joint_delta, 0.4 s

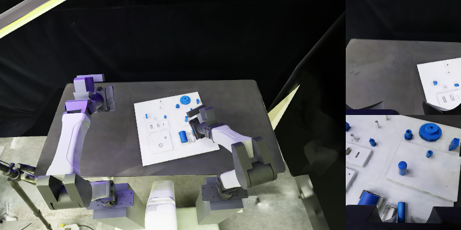R joints 12 77 33 -7 -10 -11, 286 -166 24, 57 29 -77, 45 -89 -1, 26. L joints 0 72 73 -42 1 0, 337 248 234, 75 -1 -66, -1 -100 0, 73. Camera -196 -26 926, 56 -2 -83, -6 -100 -2

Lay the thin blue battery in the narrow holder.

R501484501492501499474
